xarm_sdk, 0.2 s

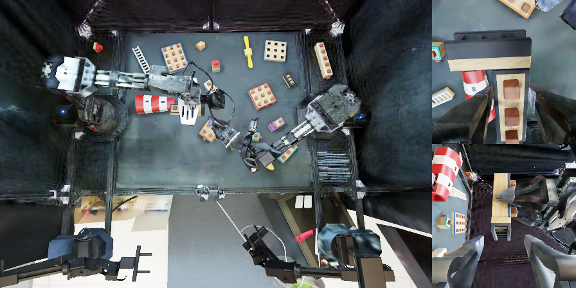R -69 3 208, 73 68 5, -2 -5 100, 52. L -31 85 211, 3 6 -100, -100 4 -3, 31. Camera -310 -5 1035, 19 -1 -98, -1 -100 1
right.set_servo_cartesian([-69.1, 3.0, 207.8, 87.1, -1.4, 132.8])
right.set_gripper_position(688)
left.set_servo_cartesian([-31.1, 85.0, 211.5, -178.3, 3.6, -91.9])
left.set_gripper_position(405)

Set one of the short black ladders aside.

right.set_servo_cartesian([-66.6, 6.8, 208.4, 87.3, -1.7, 132.6])
right.set_gripper_position(702)
left.set_servo_cartesian([-30.0, 83.8, 209.7, -178.3, 3.8, -91.6])
left.set_gripper_position(251)
